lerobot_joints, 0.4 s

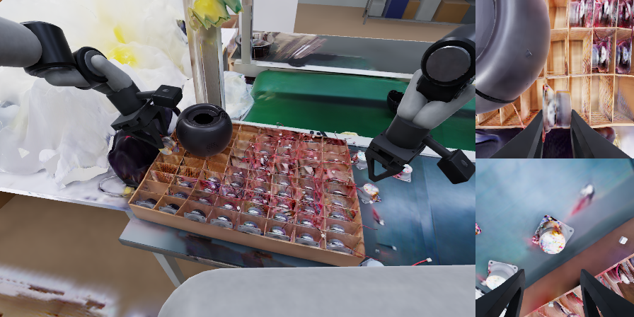R joints -91 60 -92 -105 -96 -65 6, 382 -238 85, 1 0 -100, -61 79 -1, 49. L joints -101 50 -112 -74 43 -20 -64, 455 230 112, -9 -39 -92, -97 24 0, 22. Torso joints 480. Base. Camera 62 60 459, 70 0 -72, -1 -100 -1
{"right_j1.pos": -90.7, "right_j2.pos": 60.4, "right_j3.pos": -91.6, "right_j4.pos": -105.3, "right_j5.pos": -96.0, "right_j6.pos": -65.3, "right_j7.pos": 5.8, "right_grip.pos": 55, "left_j1.pos": -101.0, "left_j2.pos": 49.9, "left_j3.pos": -112.3, "left_j4.pos": -74.4, "left_j5.pos": 43.1, "left_j6.pos": -19.9, "left_j7.pos": -64.0, "left_grip.pos": 24, "t1.pos": 480.0, "forward.pos": 0.0, "left.pos": 0.0, "turn_left.pos": 0.0}

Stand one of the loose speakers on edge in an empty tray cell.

{"right_j1.pos": -85.9, "right_j2.pos": 59.6, "right_j3.pos": -92.6, "right_j4.pos": -102.8, "right_j5.pos": -91.0, "right_j6.pos": -61.7, "right_j7.pos": -1.6, "right_grip.pos": 56, "left_j1.pos": -101.0, "left_j2.pos": 49.9, "left_j3.pos": -112.3, "left_j4.pos": -74.4, "left_j5.pos": 43.1, "left_j6.pos": -19.9, "left_j7.pos": -64.0, "left_grip.pos": 11, "t1.pos": 480.0, "forward.pos": -0.3, "left.pos": -0.2, "turn_left.pos": 0.0}
